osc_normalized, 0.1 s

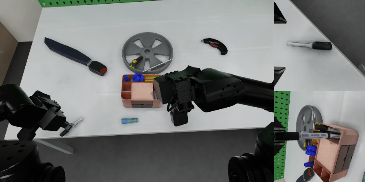R 353 -79 258, 69 18 -70, -25 97 0, 18. L 265 336 90, 19 -18 -97, 71 70 0, 74. Camera -1 -1 857, 46 2 -89, -3 -100 -4

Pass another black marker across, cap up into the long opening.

[0.000, 0.000, -0.014, 0.000, 0.000, 0.000, 0.99, 0.000, 0.000, 0.000, 0.000, 0.000, 0.000, -0.39]
